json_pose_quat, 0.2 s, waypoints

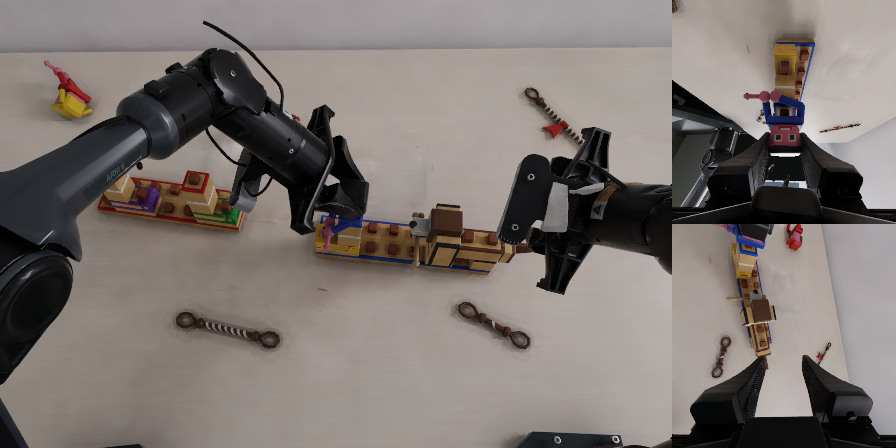R 279 -221 202, 55 16 -82, 82 -28 50, 47. L 323 -18 159, -9 -63 -77, 99 -15 1, 37. Camera -4 8 698, 47 -1 -88, -2 -100 0
{"right": {"position": [0.279, -0.221, 0.202], "rotation": [0.114, 0.750, 0.590, 0.278], "gripper": 0.047}, "left": {"position": [0.323, -0.018, 0.159], "rotation": [0.222, 0.716, 0.611, -0.255], "gripper": 0.037}}

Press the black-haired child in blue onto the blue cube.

{"right": {"gripper": 0.048}, "left": {"position": [0.322, -0.018, 0.154], "rotation": [0.221, 0.716, 0.611, -0.255], "gripper": 0.000}}
